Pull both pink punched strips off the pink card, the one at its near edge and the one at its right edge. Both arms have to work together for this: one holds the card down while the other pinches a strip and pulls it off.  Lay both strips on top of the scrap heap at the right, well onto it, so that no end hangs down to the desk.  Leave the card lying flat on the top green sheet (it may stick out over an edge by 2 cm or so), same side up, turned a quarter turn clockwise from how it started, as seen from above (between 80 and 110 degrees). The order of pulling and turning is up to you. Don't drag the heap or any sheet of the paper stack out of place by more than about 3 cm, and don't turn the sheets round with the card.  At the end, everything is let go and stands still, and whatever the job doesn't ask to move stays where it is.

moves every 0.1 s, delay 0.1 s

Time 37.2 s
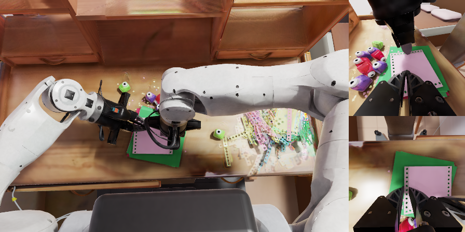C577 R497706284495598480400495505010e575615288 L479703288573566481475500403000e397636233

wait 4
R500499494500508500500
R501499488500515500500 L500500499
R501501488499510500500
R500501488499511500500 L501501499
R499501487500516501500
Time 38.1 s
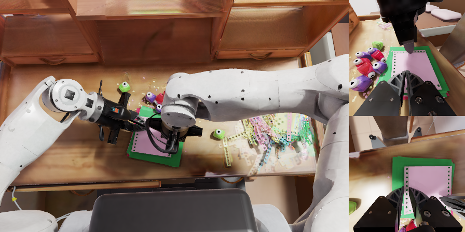C577 R497705281492598482403496523010e577616287 L479702288573566481475500403000e397636233

R500501488499510501500
R501501488499511500500 L501501498
R498500487500517500500 L502501497
R497501483499518501500 L503500496
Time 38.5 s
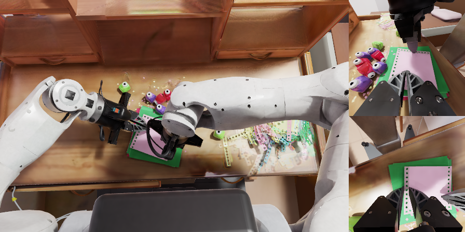C577 R497705276488598485410496543010e580619284 L479702288573566482475500403000e397637233

R497501484499518501500 L503500496
R497501485499518500500 L502501496
R497501485499518500500 L502501496
R495501486499518501500 L502501496
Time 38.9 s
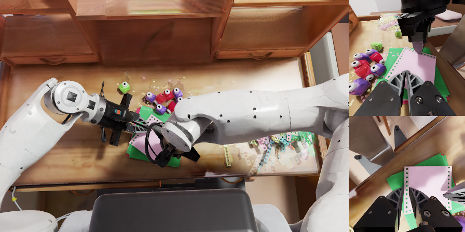C577 R496705271484598489425495566010e582623280 L481702287573566482475500403000e397637232

R495501487499518501500 L503501496
R495502488499518500500 L502501496
R494502489499518500500 L503501495
R492501490499518501500 L503501495
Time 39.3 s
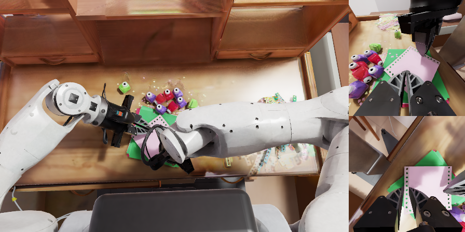C577 R494705270481598496448494585010e583634270 L482702286573566482475500403000e397637232

R491501490498518501500 L502501495
R492505481495519501500 L502501496
R491506477495520501500e477552421 L502501496
R488505478495521502500e476537429 L502501497
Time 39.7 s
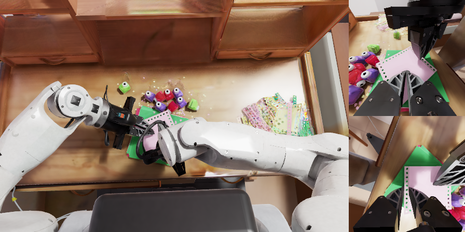C577 R493704271481598502470492595010e580648252 L483702285573566482475500403000e397637231

R486505479495519506500 L502501497
R491504485497510504500 L501501497
R494502487497502502500 L501501498
R498500497
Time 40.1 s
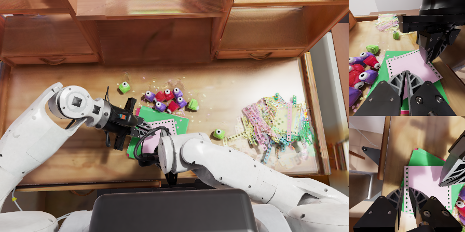C577 R491706266477597502486495599010e575656234 L483702284573566482475500403000e397637231

R498499499
R498500499
hold
hold
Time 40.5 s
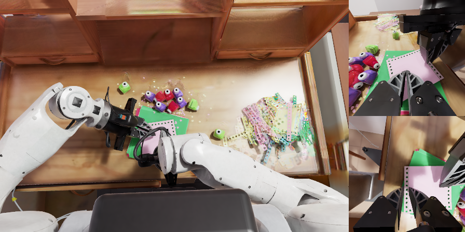C577 R490706266476597502486495599010e575656233 L484702284573566481475500403000e397637231

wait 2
R499499500500503502500 L499500501
R499499500500505504500 L498500501
R498498499499508504500 L497500502
R497499498499509504500 L497500503
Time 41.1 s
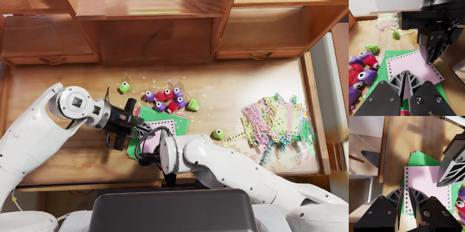C577 R490705266473596504492494600010e574657228 L483703284573566481475500403000e397637231

R494499497499511503500 L497499503
R495500497499512502500 L497499503
R493499495498508502500 L498499502
R496500496498503501500e483502478 L498501502
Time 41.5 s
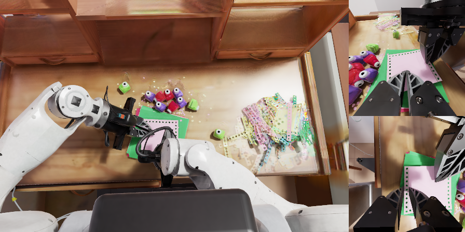C577 R488705266471595508506494600010e570658219 L483703284573566481475500403000e397637231

Re488501485 L499502502
R498501497 L499503501
L500503500
L500503500
